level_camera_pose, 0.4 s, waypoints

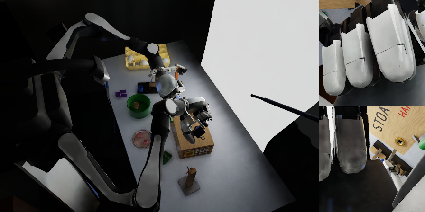R 160 799 473, 16 91 -39, -55 -24 -80, 95, tips 28 134 69, 31 10 79, 22 72 5, 35 72 -11, 51 70 -24. L 77 848 683, 4 100 -4, 19 -5 -98, 11, tips 38 -90 69, 36 -51 70, 19 -71 12, 34 -70 -2, 41 -78 -26. Camera 1023, 0 80 60, 100 0 0
R540700368516591461445476420095t500500500i500500500m500500500r500500500l500500500 L519712421504600496519495402011t500500500i500500500m500500500r500500500l500500500

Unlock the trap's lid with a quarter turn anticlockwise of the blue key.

L520715420502600498518498402000
